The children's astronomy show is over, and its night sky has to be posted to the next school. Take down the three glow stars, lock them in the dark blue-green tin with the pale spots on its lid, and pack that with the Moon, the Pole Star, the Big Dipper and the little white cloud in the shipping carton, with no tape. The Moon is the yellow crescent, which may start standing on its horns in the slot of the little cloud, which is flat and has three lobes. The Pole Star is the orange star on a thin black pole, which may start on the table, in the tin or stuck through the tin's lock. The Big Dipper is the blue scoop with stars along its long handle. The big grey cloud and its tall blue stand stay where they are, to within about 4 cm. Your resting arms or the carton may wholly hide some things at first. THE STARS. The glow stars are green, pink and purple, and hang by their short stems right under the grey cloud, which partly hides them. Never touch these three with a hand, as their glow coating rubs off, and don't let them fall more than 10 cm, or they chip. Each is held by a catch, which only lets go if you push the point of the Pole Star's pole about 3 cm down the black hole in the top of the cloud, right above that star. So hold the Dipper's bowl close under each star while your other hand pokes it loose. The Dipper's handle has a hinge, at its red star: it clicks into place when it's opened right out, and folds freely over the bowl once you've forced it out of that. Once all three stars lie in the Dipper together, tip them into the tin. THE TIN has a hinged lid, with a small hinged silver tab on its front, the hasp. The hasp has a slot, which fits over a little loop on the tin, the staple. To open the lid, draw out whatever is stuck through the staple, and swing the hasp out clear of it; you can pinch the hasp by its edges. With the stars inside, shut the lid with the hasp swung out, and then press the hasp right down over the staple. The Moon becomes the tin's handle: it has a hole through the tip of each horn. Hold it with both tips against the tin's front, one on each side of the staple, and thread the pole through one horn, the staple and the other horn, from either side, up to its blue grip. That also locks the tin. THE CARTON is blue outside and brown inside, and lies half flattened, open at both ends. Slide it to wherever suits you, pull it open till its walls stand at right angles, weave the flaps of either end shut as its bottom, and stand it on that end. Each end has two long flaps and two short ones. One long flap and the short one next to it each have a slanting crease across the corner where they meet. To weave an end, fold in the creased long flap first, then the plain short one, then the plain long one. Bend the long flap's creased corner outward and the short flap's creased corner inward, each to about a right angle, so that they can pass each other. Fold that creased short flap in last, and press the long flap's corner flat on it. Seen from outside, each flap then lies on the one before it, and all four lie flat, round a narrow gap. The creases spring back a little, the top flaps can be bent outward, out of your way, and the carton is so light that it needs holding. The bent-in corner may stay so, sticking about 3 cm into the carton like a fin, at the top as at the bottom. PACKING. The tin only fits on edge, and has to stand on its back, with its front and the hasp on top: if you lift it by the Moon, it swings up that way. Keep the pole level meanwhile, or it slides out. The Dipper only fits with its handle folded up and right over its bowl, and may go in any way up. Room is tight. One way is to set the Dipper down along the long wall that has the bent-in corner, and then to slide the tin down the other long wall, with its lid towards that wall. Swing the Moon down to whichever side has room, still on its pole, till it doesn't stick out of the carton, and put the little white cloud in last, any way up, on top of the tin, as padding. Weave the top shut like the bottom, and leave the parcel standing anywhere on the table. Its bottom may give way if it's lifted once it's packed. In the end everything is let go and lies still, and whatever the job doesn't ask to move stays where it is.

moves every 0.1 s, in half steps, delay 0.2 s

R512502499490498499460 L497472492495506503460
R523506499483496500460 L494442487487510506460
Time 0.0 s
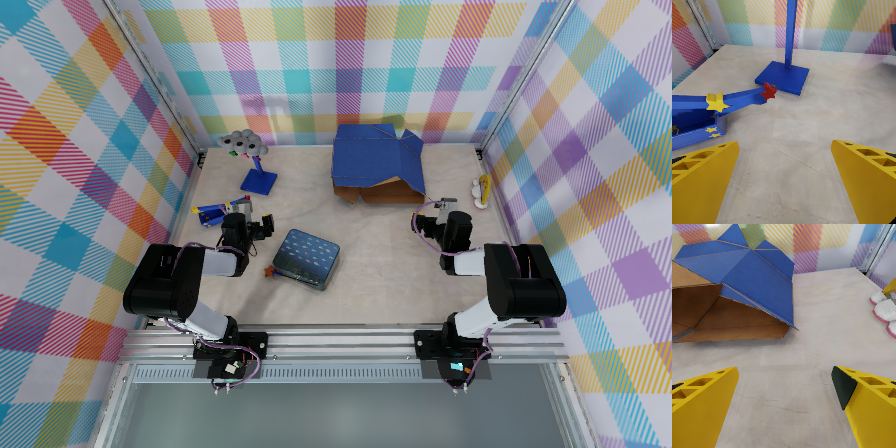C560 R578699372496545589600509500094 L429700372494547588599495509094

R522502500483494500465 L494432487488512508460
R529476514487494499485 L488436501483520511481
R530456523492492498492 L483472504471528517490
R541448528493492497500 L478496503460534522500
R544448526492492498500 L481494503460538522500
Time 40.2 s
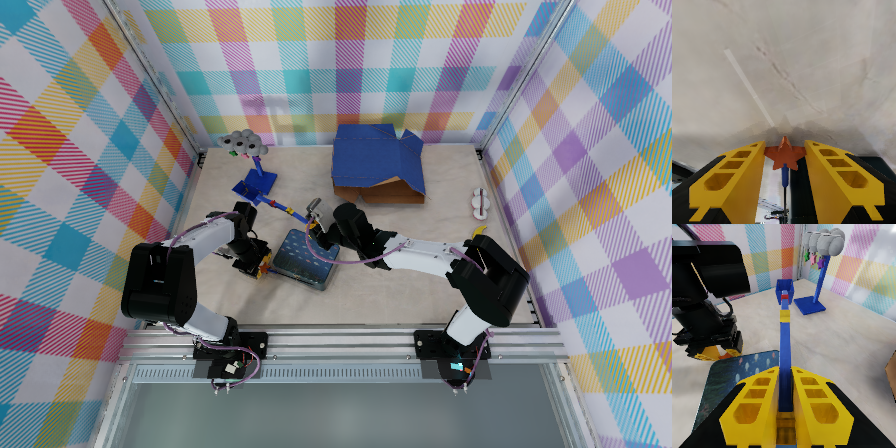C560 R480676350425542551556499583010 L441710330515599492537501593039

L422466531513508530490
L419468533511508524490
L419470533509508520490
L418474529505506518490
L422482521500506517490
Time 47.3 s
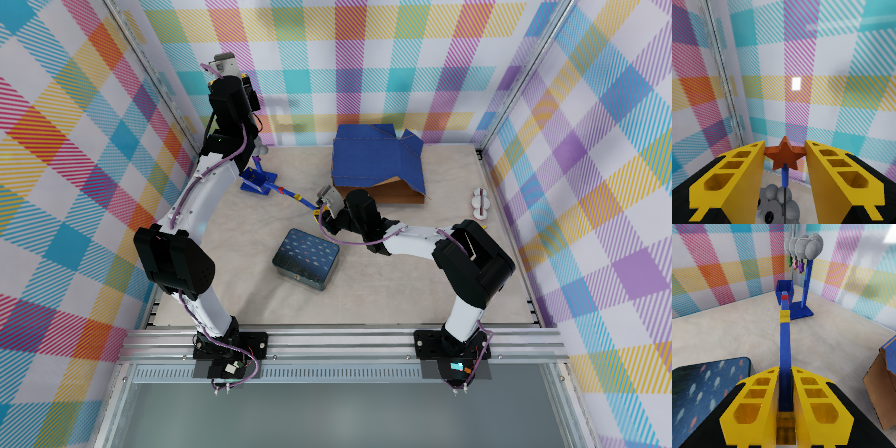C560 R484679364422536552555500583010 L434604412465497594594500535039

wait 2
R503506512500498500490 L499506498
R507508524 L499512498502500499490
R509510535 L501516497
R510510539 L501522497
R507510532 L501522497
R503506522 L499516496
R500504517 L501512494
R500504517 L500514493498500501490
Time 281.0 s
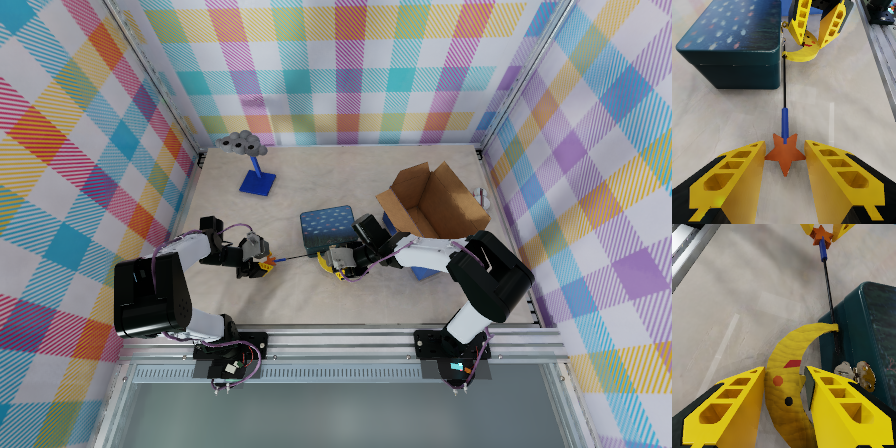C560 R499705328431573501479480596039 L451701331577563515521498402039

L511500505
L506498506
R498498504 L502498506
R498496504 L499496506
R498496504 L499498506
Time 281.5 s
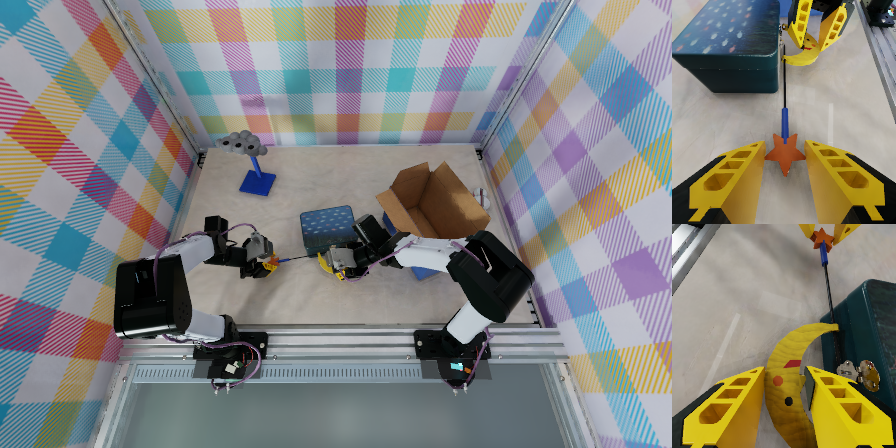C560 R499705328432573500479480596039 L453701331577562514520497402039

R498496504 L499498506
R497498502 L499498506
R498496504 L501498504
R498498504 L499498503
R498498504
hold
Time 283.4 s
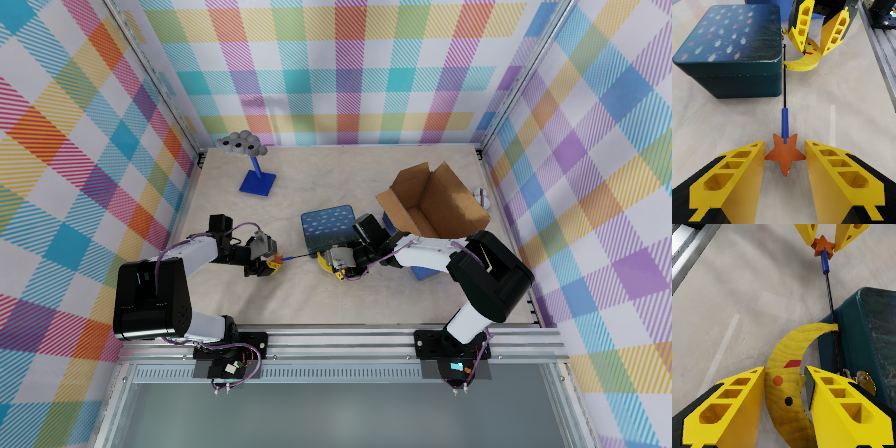C560 R499704328431573500479480596039 L455701333577562515520499402039

R500502500 L502504499
R501504497 L502506499
R502504499 L502506499
R502504499 L501504497
R502504499
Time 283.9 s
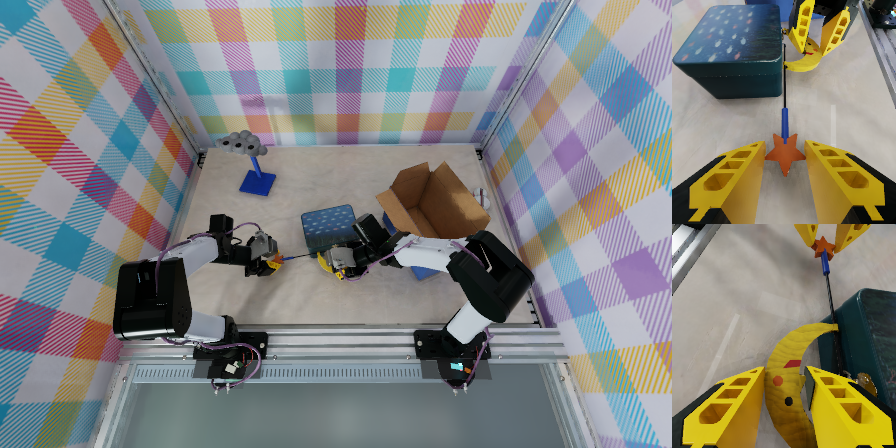C560 R499704328431573501479480596039 L456701333577562515520499402039

R502504499
R502504499
R502504499
R502504499
R503504501
R502504499
R502504499
R502504499
R503504501
R502504499
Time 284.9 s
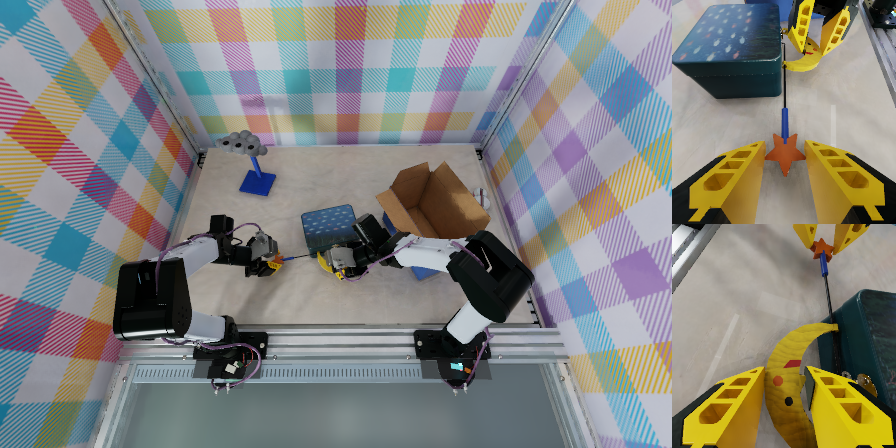C560 R499705328431573501479479596039 L456701333577562515520499402039

R506504498499498496490 L499502498499498503490
R511504495499496496490 L498502497499496503490
R515504497499494496490 L497502495499494503490
R517504496497494495490 L494502494499494503490
R519504499497494495490 L494502494498494504490
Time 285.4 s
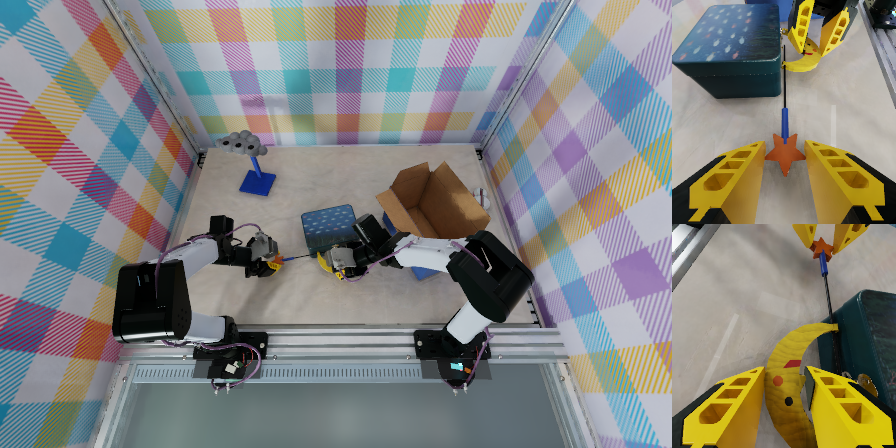C560 R499705328431572501479478595039 L456701332577562516521499402039

R521502503494496494490 L496502493498494504490
R517502500494498494490 L497502495
R513500498492498496490 L498502497
R508500497493498497490
R508500497493498497490
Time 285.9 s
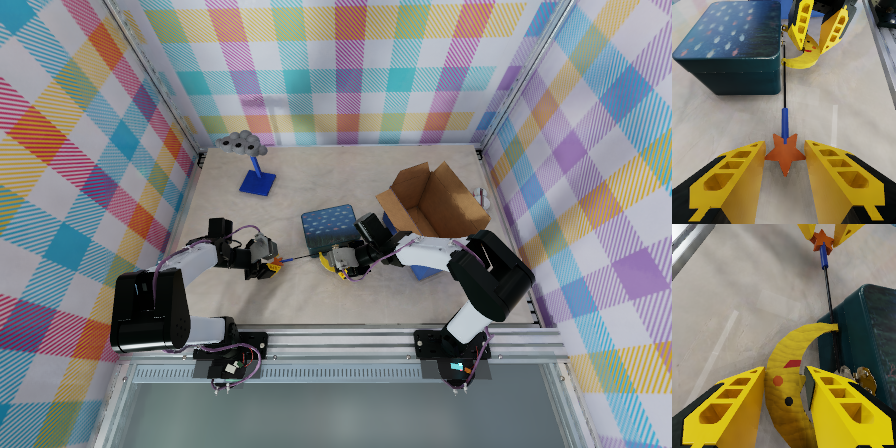C560 R501705329432573501476477594039 L456701331576563518524499403039

R507498496493498497490
R507498496493500497490
R505498497493500497490
R502496496
R499496496
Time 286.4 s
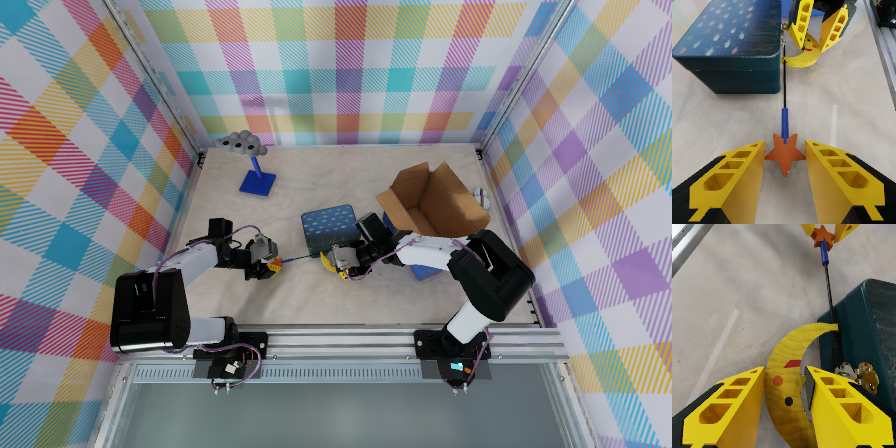C560 R502706329433574500476478595039 L455701331575563518524499403039

R498496497
R498498497
R498498497
hold
hold
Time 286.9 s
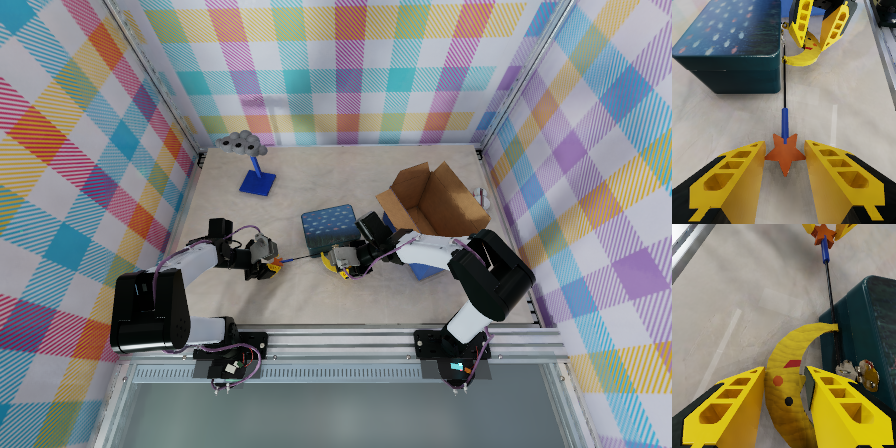C560 R502705329433575499476480595039 L455701331575563518524499403039

R499498498
R499496498 L500498500
R499494498 L503496501
R499494498 L503494501
R499494498 L503494501
R500494500 L501496502
R500494500
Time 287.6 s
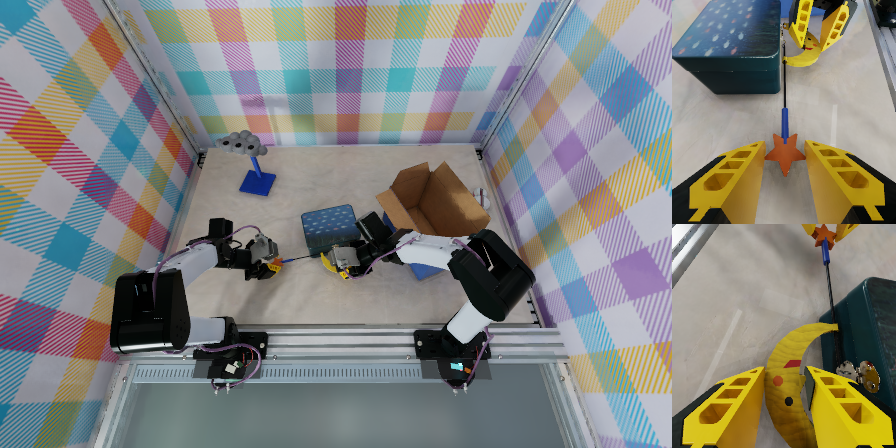C560 R502705329433574498476480595039 L456701331575563518524499403039

R500494500
R500494500
R500494500
R498494501
R498496501 L501496502
R498496501 L501496502
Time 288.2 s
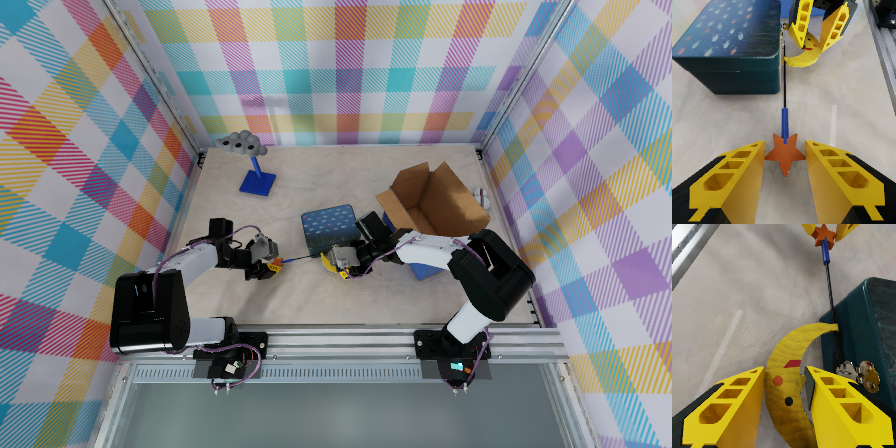C560 R502705329433575498475481595039 L456701331575563518524499403039

R500496500
R500496500
hold
hold
hold
hold
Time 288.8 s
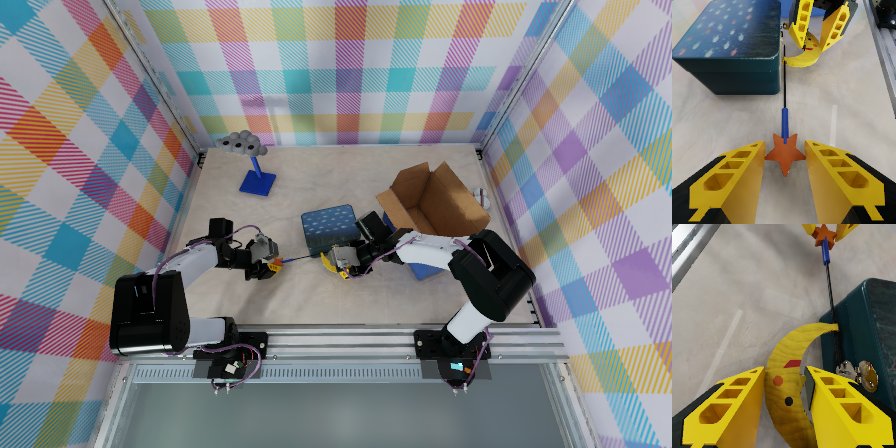C560 R502705329433574498476481595039 L456701331575563518524499403039

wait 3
L501498504
R498500501 L502498506
L503498505
R499500503 L503500505
L502500503
L501500504
L499500506
L499500506
L499500506
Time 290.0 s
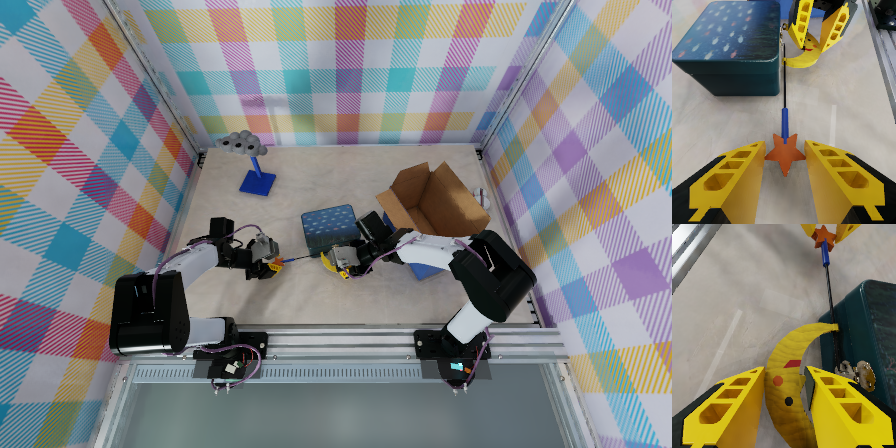C560 R502704329433574498476480595039 L456700331575563518524498403039

L501500504
hold
R498500504 L499502506
R497500507 L499502506
R497500507 L499502506
R498500504 L498502504
R499502503 L499504503
R499502503
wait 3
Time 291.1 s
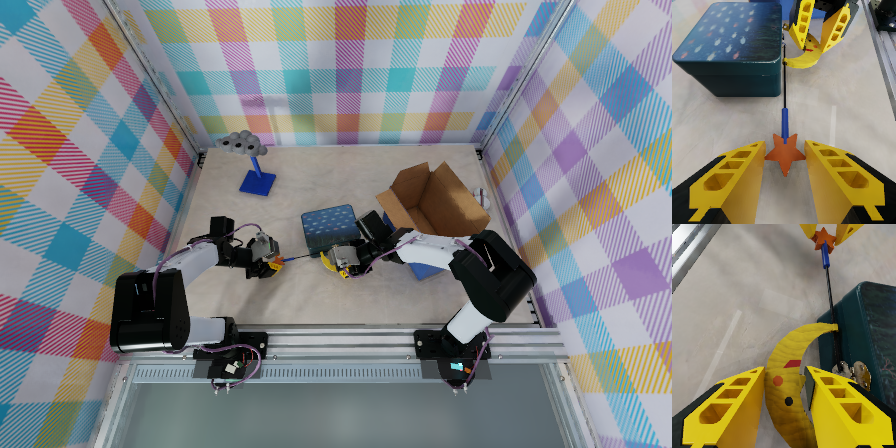C560 R502704329433574499476480595039 L457700331576563518524498403039

hold
hold
hold
hold
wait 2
R502504499
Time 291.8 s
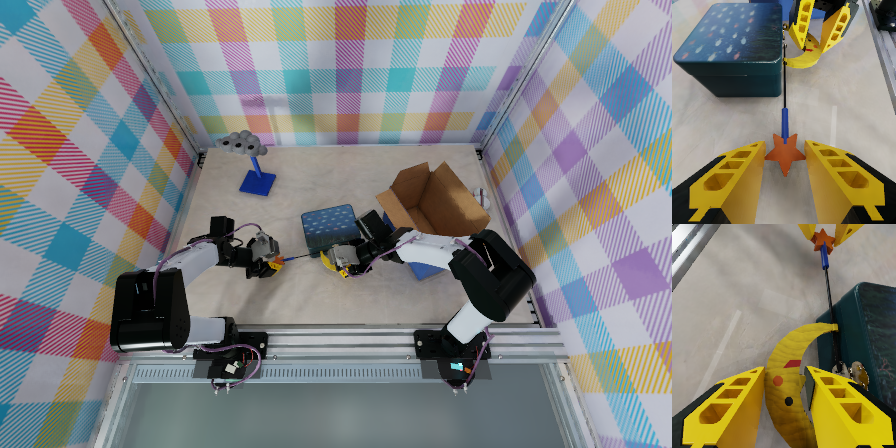C560 R501704329433574499476480595039 L457700332576563518524498403039

R502504499 L500504500
R502504499 L503504501
R501506497 L504504499
R501504497 L507502500
R502504499 L509502499
L506502498
L503502498
L502502496
